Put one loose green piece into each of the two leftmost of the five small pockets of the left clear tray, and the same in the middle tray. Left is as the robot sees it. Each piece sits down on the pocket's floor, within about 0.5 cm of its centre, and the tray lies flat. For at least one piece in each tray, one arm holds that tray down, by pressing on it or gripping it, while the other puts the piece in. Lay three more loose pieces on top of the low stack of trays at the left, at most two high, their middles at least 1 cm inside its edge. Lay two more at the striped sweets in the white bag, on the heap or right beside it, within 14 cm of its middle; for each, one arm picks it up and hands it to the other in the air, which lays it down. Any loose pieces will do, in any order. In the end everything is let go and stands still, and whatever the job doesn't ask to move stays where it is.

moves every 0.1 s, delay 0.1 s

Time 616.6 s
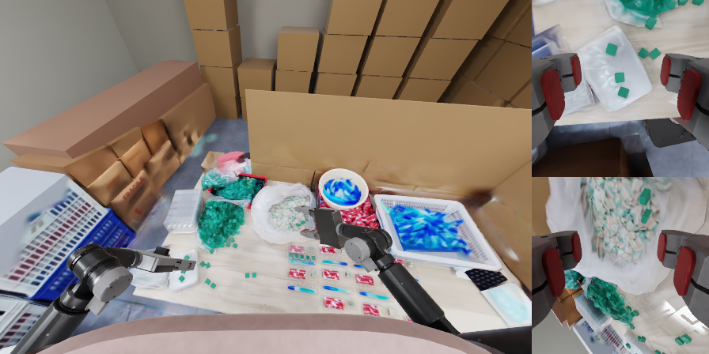C546 R546701368462573557520567428105e592622249 L410703318507595529597500474106e387624233 E500547

hold
hold
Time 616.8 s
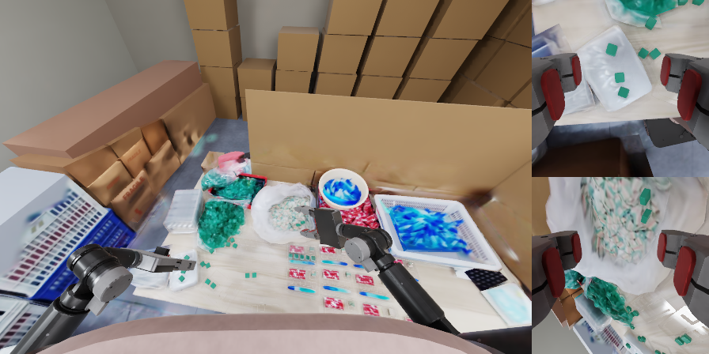C546 R546701368462573557520567428105e592622249 L410703318507595529597500474106e387624233 E500547

done
